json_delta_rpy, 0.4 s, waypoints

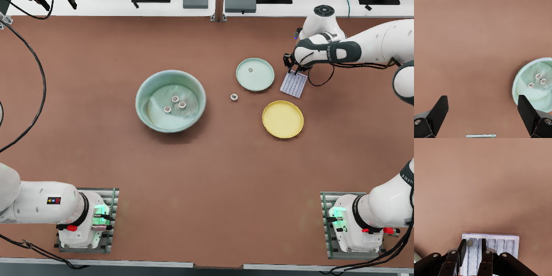R 644 -360 24, -1 -2 -100, -39 -92 2, 28. L 612 523 417, 3 -5 -100, 1 -100 5, 89. Camera -55 37 1038, 33 1 -94, 1 -100 -1

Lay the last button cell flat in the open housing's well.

{"right": {"position": {"x": 3.6, "y": 4.4, "z": -0.4}, "rotation": {"roll": 1.1, "pitch": -0.2, "yaw": -0.4}, "grip": 0.31}}
